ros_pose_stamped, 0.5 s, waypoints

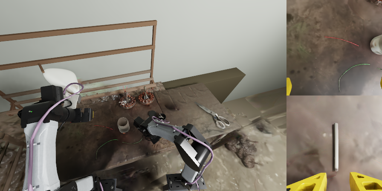R 254 -114 45, 21 -36 -91, -87 -49 0, 23. L 281 295 308, 49 1 -87, 0 -100 -1, 94. Camera -44 -8 817, 65 -4 -76, -7 -100 0
right_pose: {position: {x: 0.2544, y: -0.1142, z: 0.0453}, orientation: {x: 0.844, y: -0.492, z: 0.187, w: 0.107}}
right_gripper: {position: 0.0230}
left_pose: {position: {x: 0.2814, y: 0.2948, z: 0.3080}, orientation: {x: -0.968, y: -0.001, z: -0.252, w: 0.004}}
left_gripper: {position: 0.0944}

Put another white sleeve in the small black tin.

right_pose: {position: {x: 0.2585, y: -0.1242, z: 0.0170}, orientation: {x: 0.840, y: -0.500, z: 0.184, w: 0.102}}
left_pose: {position: {x: 0.2813, y: 0.2948, z: 0.3080}, orientation: {x: -0.968, y: -0.001, z: -0.252, w: 0.004}}
